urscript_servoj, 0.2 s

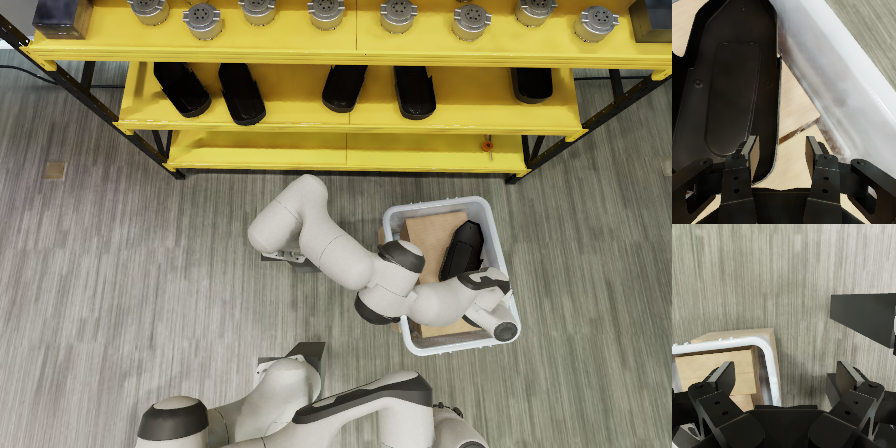R joints -1 -40 1 -152 -1 113 45, 338 -252 711, 0 -2 -100, -100 0 0, 85. L joints -44 66 27 -82 4 142 -146, 674 59 322, 18 42 -89, 92 -39 0, 40. Camera 125 4 1648, 0 23 -97, 100 -2 0
servoj([-0.0131, -0.6911, 0.0187, -2.6612, -0.0094, 1.9760, 0.7921]) # right
rq_move(0) # right
servoj([-0.7730, 1.1567, 0.4739, -1.4355, 0.0710, 2.4697, -2.5561]) # left
rq_move(136) # left

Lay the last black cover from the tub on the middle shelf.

servoj([-0.7690, 1.1557, 0.4714, -1.4426, 0.0699, 2.4812, -2.5484]) # left
